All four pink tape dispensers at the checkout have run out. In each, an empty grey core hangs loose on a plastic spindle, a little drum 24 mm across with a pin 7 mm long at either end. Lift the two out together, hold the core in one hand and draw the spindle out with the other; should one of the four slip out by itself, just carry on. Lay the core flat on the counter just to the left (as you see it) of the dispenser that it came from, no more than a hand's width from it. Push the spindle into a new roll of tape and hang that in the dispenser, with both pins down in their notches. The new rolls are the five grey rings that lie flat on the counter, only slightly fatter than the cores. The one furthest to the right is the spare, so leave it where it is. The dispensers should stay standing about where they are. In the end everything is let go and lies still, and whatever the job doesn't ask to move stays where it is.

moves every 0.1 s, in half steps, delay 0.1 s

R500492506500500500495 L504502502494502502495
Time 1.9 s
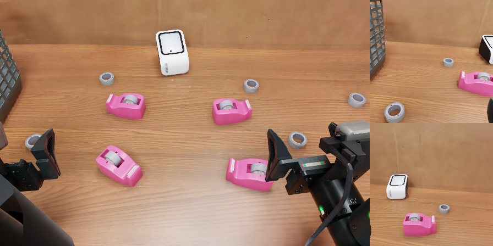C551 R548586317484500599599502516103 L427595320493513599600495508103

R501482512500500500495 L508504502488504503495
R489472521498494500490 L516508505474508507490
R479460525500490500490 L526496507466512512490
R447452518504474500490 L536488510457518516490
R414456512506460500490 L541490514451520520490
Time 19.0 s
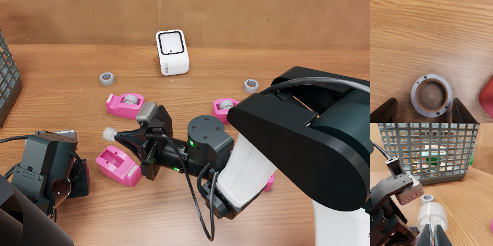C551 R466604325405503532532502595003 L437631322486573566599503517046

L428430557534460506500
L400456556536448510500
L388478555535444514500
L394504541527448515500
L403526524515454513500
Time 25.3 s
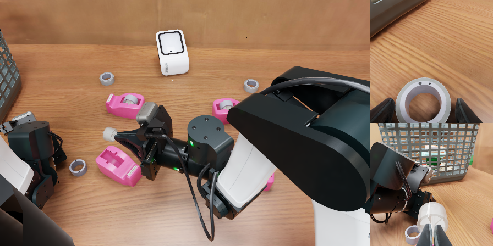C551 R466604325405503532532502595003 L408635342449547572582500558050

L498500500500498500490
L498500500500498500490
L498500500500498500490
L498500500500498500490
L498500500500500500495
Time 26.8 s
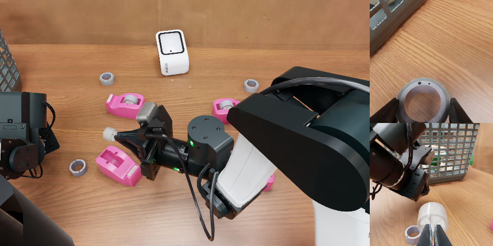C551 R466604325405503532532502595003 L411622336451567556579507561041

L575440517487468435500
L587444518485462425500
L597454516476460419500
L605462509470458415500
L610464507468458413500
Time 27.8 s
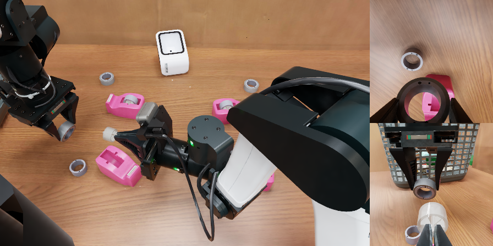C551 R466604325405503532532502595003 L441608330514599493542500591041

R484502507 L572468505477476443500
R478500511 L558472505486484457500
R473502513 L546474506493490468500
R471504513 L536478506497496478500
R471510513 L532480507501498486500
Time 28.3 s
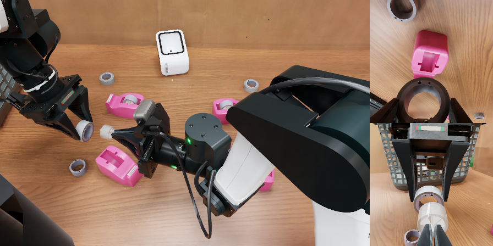C551 R465602325405502532532501595003 L450605329539590483532504595041

R477516513 L526484505502500490500
R480518511 L522486505502500490500
R484518509 L520486505502500492500
R486516509 L516486505502500492500
R488516507 L516486505502500492500
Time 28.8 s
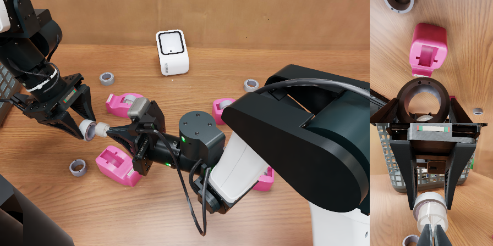C551 R463602326405501532532501595003 L452605329541589482532504595041

R488516509 L514486507502500492500
R488516507 L514486507502500492500
R490514504 L512490505502500494500
R494508502 L510494502
R498502502 L506496500
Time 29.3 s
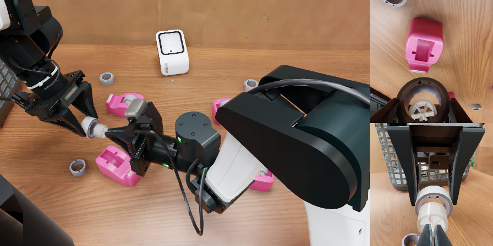C551 R461604327405502532532501595003 L454603330544588483532503595041

hold
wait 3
R500500502
hold
R502502502
R502504502
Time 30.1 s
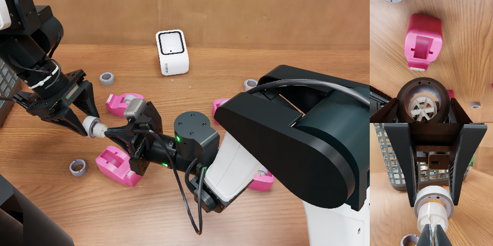C551 R461604327406503533533501594003 L454603330545588483532502595041

R502502502
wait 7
R500498502
hold
R500498502
hold
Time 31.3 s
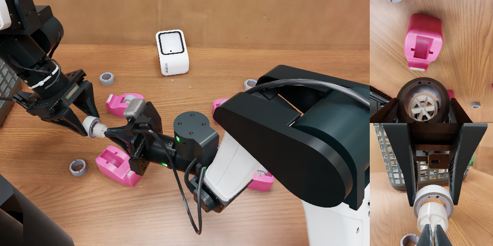C551 R461604327406503533533501595003 L454603330544588483532502595041

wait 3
L504500498500502500500
L510500498500504500500
L518500493500508500500
L524500491500510500500
L522500493500510500500
L518502495502508500500
L508502498
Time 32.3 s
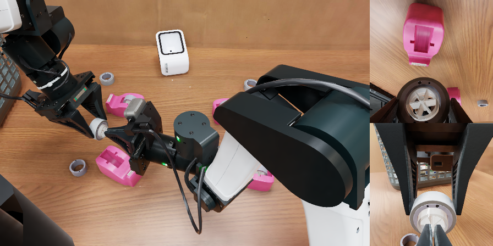C551 R461604327405503533533501595003 L458603328543588480537503593041

L504502500
hold
hold
R500500500502500500514
R500500500502500500509
hold
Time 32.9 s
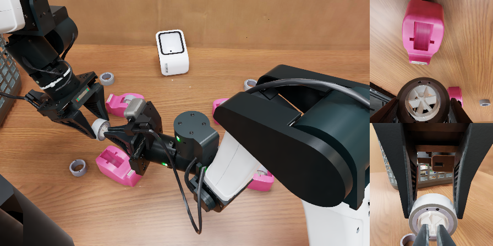C551 R461604327405503533533501595011 L459603328543588480538503592041

hold
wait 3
R508500498
R514500495
R530500489
R543504480
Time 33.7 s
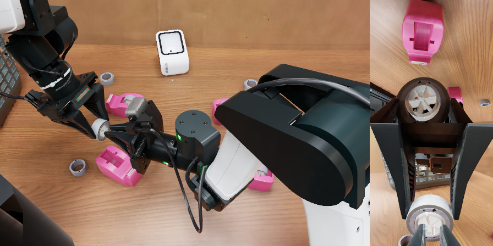C551 R462604328406502533533501594012 L459603328543588480538503592041

R559504471 L500506496498512500500
R565492465 L500510496498522500500
R574470461 L500518498500542500500
R582460454 L500524498500558500500
R582448454 L500528502504576500500
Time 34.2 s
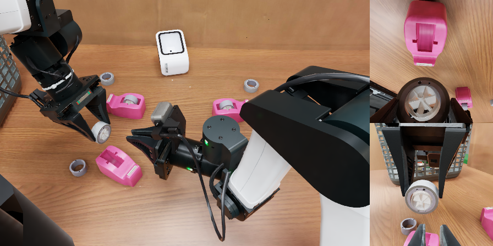C551 R474603325406503535535501594012 L459604327540588474549504587041

R576448453 L498530504506588498500
R560452457500494500500 L496530504508600498500
R548458460500494500500 L494532504508608498500
R529478467498494500500 L492530504508614498500
R517492471 L490526506506616498500
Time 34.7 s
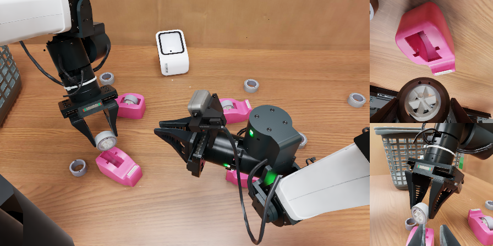C551 R488591321406501535535500594012 L460610325520588457588502547041

R507508478496496498500 L486520507504614498500
R507512482494498498500 L484516509504612500500
R507510484 L484512509502602500500
R507510484 L484510509500596500500
R507510484 L488514509498580502500
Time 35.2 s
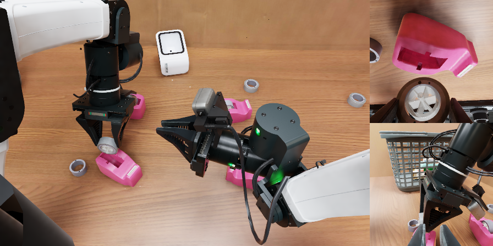C551 R488590319406501533533500594012 L460613325491590457598500480041

R505508488 L492518508498566502500
R502506494 L494522506498546502500
R502504498 L496526502496530502500
L494524496494516504500
L494520496494508504500
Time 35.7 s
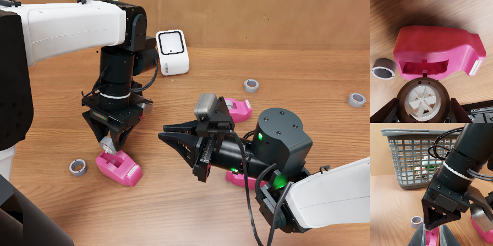C551 R489591318406502533533501594012 L460615326478591464586501449041

L494516496494506504500
L494516496494504504500
L496516496494504502500
L496514496494502502500
L496512498494502502500
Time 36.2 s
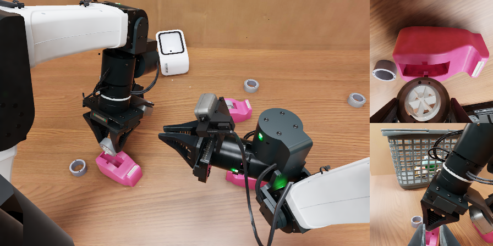C551 R489591318406502533533501594012 L460616326477590464585501447041

L498508498
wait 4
L498498498
hold
L498502494
L498502492
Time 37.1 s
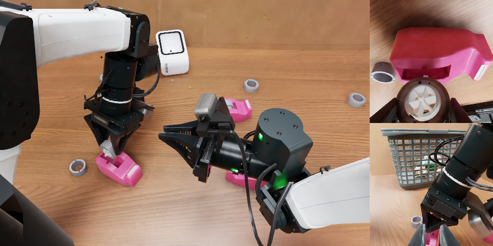C551 R489591318406502533533501594012 L459617325475589462584500446041

L498506494
L500506500
L500508502
L500508502
L500512500
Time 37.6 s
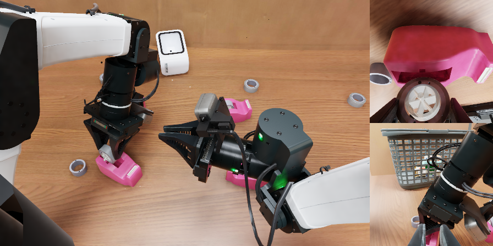C551 R489591318406502533533501594012 L459619324475588461584500446041

L500516500
L502520502
L502524502
L502526502
L504526502
L504526502
L502526502
L502526502
L502526502
L502526502
L502526502
L502526502
L502526502
L502526502
L502526502
L502526502
L502526502
L502526502
L504522506
L504516508
L504508508
L502502510
L500494510
L501486512
L501480512
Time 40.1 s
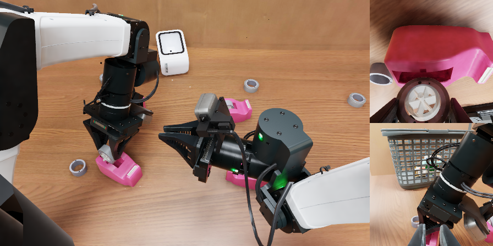C551 R489591318406502533533501594012 L458619324475589461584501446041

L501474512
L501474514
L501476514
L503484512506498498500
L503490512506498498500
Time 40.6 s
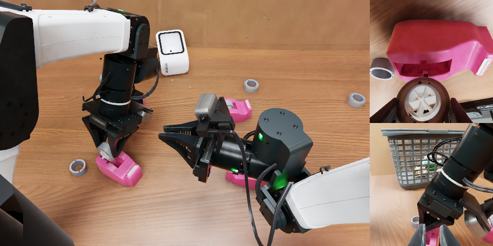C551 R489591318406502533533501594012 L458617324474588460584500446041

L504494510506498498500
L504498510506498498500
L504498510504498498500
L504500508
L502500508
L502500508
L502500508
L502500508
L502500508
L502500506
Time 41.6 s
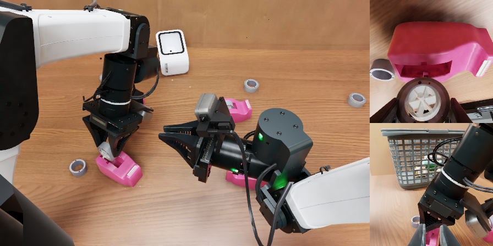C551 R489591318406502533533501594012 L459617324474588461584500446041

L502498506
L502498504
L504498504
L504498504
L502498504
L502498504
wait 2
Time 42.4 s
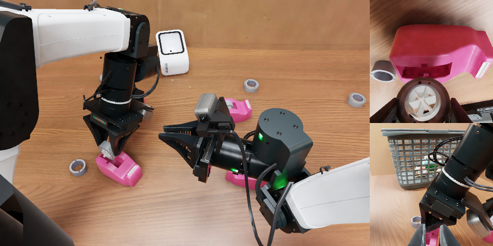C551 R489591318406502533533501594012 L459617325475589462584501446041

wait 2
L500502498
L502504498
L502508498500498500500
L500512496
L500516494
L498518490
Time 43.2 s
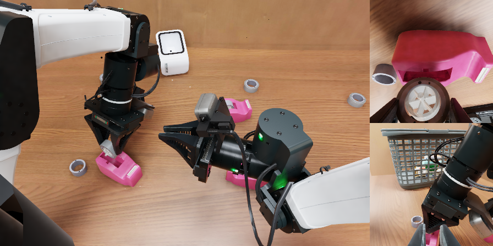C551 R489591318406502533533501594012 L459618326476590464585501447041

L495522486
L493526484494500502500
L493524484494500502500
L493524480492500502500
L493526480492500502500
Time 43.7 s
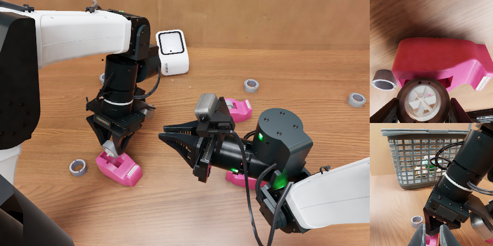C551 R489591318406502533533501594012 L460619327476591465585502447041

L493526480492500502500
L493526480492500502500
L493526480492500502500
L491526480492500502500
L491526480492500502500
L493526480492500502500
L493526480490500504500
L493526480490500504500
L493526480492500502500
L493526480492500502500
L491526480490500504500
L491526480490500504500
L493526480492500502500
L493526480492500502500
L493518480490500504500
L491510480490500504500
L491504482492500502500
L493498484492500502500
L493498484492500502500
L495498484494500502500
L497500486
L495500488
L495500488
L495500488
L495500488
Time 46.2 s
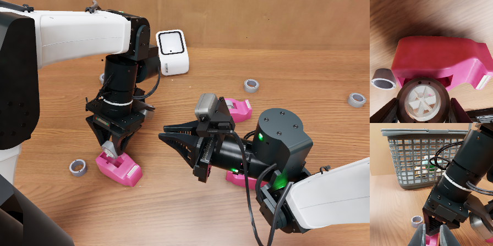C551 R489591318406502533533501594012 L460619326476590464585502447041

L496500490
L496500490
L498500494
L500500496
hold
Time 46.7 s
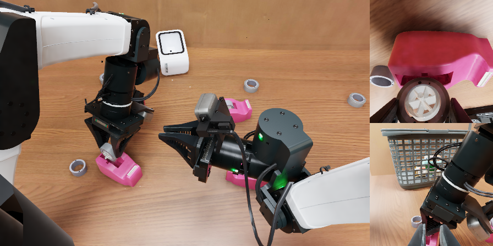C551 R489591318406502533533501594012 L459619325475589463585501447041

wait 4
L500500500
L502502500
hold
L502504500
L502504502
L502508502
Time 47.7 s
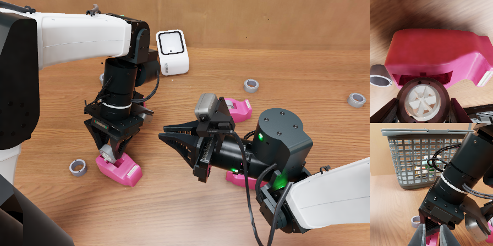C551 R489591318406502533533501594012 L459620324475589461585501447041

L502510504
L502512504
L502512504
L502512506
L502514506
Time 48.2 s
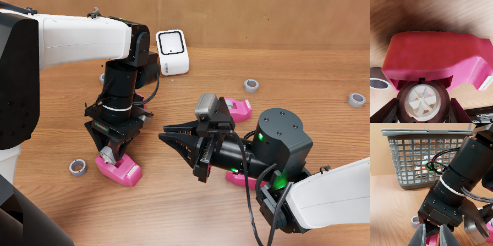C551 R489591318406502533533501594012 L459621324475589461585501447041

L502512506
L502512504
L502510504
L502510506
L502508506
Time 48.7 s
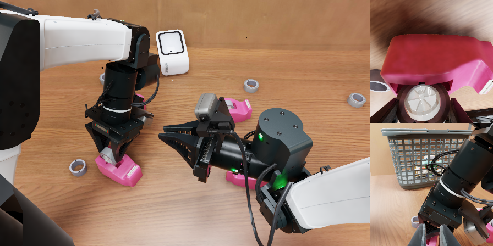C551 R489591318406502533533501594012 L459622324475589462585501447041

L502508506
L502508504
L502506502
L500506500
L500504500
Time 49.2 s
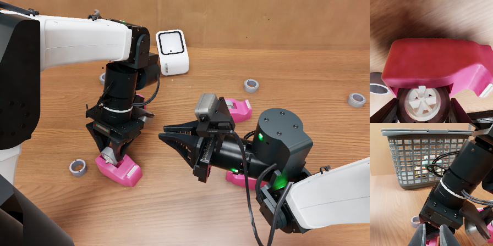C551 R489591318406502533533501594012 L459623324476589462585501447041

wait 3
L500502500
L500504500
L500506500
L500506500
L500506500
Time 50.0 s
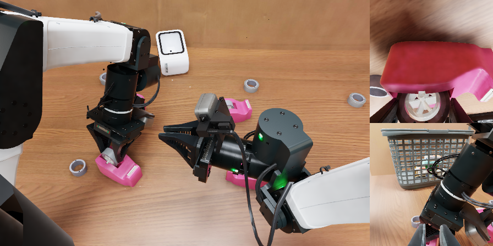C551 R489591318406502533533501594012 L459624325476589462585501447041

L500504500
hold
hold
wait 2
L500502500500500500514
L500502500500500500506
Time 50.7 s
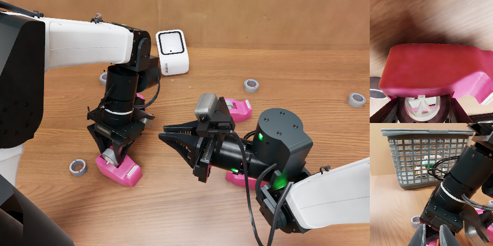C551 R489591318406502533533501594012 L459624325476589462585501447043

hold
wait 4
L500496502
L502492504
L502486506
L504480508
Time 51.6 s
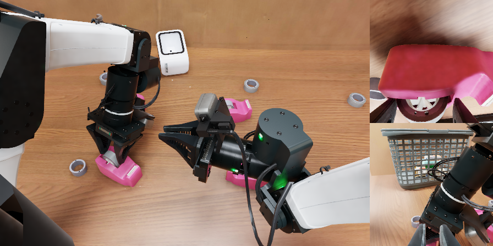C551 R489591318406502533533501594012 L459625324475589462585501447047

L504470508
L504464510
L504456508
L504450508
L504452510506500496500
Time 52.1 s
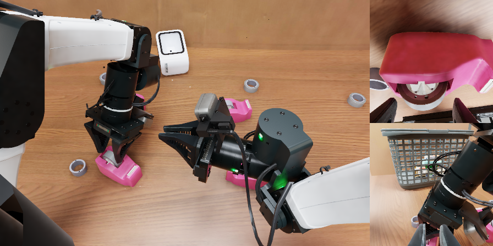C551 R489591318406502533533501594012 L458621323474588459585501447047

L504454510508500496500
L506460510510500496500
L507464512510500496500
L507466512510500496500
L507466512510500494500
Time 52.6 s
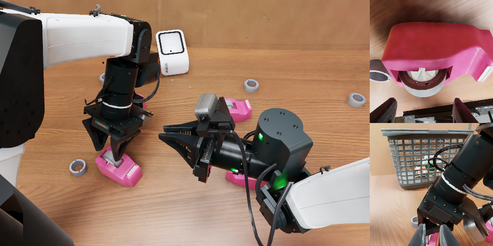C551 R489591318406502533533501594012 L458619323473587458585500447047

L506468510510500496500
L506468510510500496500
L506472510510500496500
L504480508508500496500
L502492502
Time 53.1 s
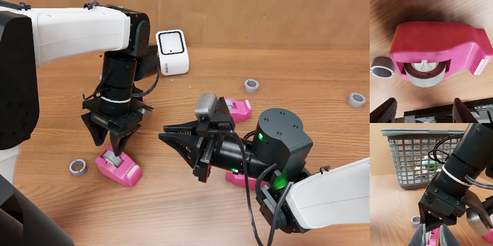C551 R489591318406502533533501594012 L459616325475589461585501447047

hold
hold
hold
R486510505 L500496498498500500495
R472520511500498500500 L500490498498500500495
R447540526498496498500 L503482518506496498495
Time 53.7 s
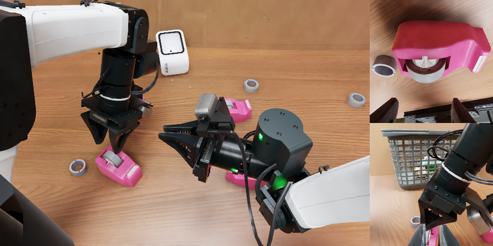C551 R489592318406502533533501594012 L459615324475589462585501447044

R424548539500494500500 L508478538514492493500
R414548548 L511484574526482489500
R414552548502498500500 L512492598533472486500
R434538539 L510504628543464482500
R451522532 L508516642545458482500
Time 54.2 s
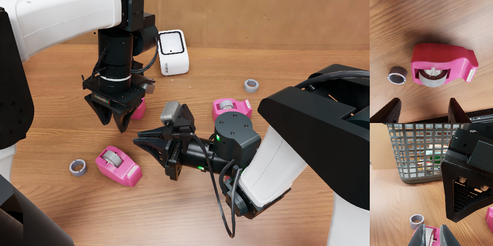C551 R475604324404504527527503596012 L463609337484596477589504454040

R471506521 L508526638539458484500
R483500515 L508532632535458484500
R488496509 L503542608527464487500
R488496507 L498550588522468489500
R488496507 L490560552508478494500
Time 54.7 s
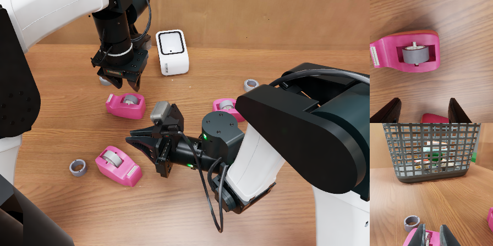C551 R471606326404504528528503596012 L466609364500600509597503477040

R488498507 L485570527498486498500
R490498504 L482574507492492500500
R494500504 L480580499488494503500
L480570495488496503500
L482560497488496503500
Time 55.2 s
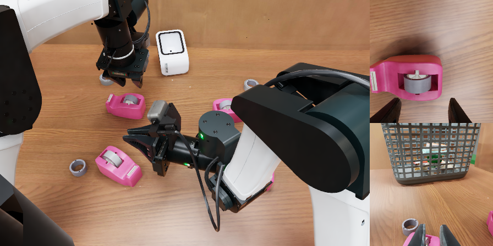C551 R470606327404503528528501596012 L467613369502599516599501483040

L482554497490496502500
L484550497490496502500
L484550497490496502500
L484546497490496502500
L486542497490496502500
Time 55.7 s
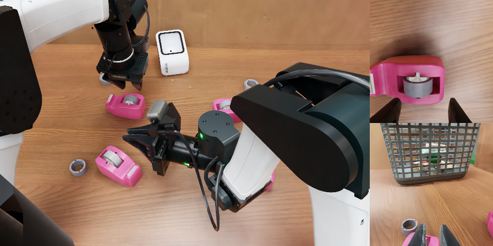C551 R470606327404503529529501596012 L466616369502599515599501484040

L492526496494498502500
L498510498
hold
hold
L500496502
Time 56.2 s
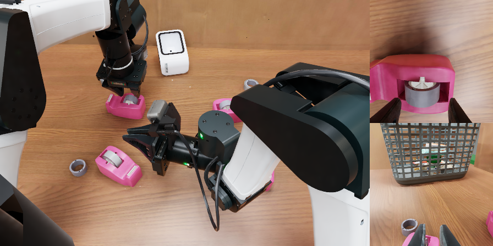C551 R470606327404503529529501596012 L464621369501599511599501485040

hold
hold
L500496502
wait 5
L498498502
L496502502500502500500
L494506502500504500500
L494512502
L494520502
L494526496
L494530492
L494530492
L494528494
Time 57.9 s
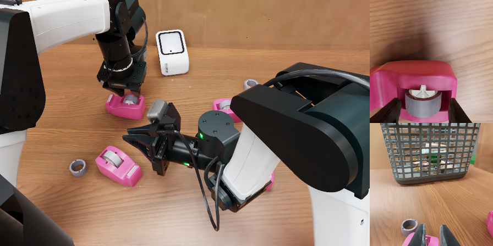C551 R470606327404503529529501596012 L464623370501599513599501485040

L496526494
L496526494496504502500
L494524492494504502500
L494522492494504502500
L496520492494504502500
